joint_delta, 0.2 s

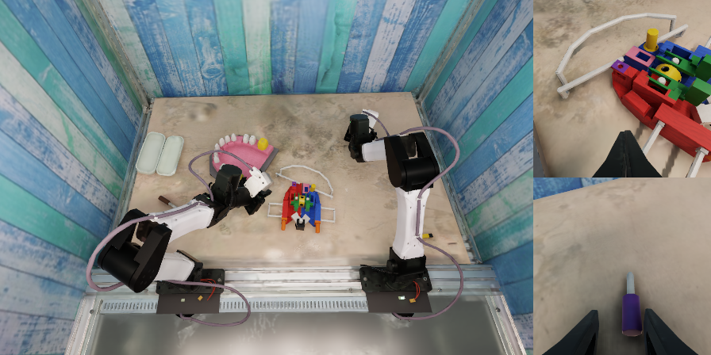R joints 9 128 71 24 28 19, 558 -297 22, 79 -35 -50, -41 -91 -3, 31. L joints -31 76 26 12 25 18, 255 69 85, 40 -73 -55, -87 -48 1, 0. Camera -176 59 924, 50 1 -86, -1 -100 -2

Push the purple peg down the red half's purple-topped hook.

R490515515494493484499 L500500502497498500500
